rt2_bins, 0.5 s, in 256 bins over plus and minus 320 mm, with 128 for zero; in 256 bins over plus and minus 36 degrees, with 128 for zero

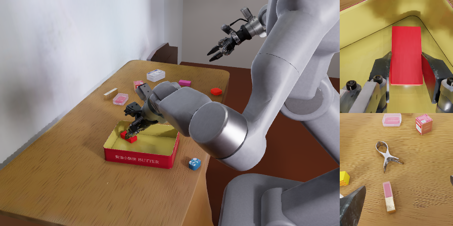R 290 -326 210, 76 24 -60, 27 -96 -4, 88. L 507 76 21, 59 -27 -76, -41 -91 0, 30. Camera 121 877 643, 24 -83 -51, -96 -28 0

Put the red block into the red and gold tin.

0 128 128 128 128 128 128 0 128 128 129 128 128 128 92
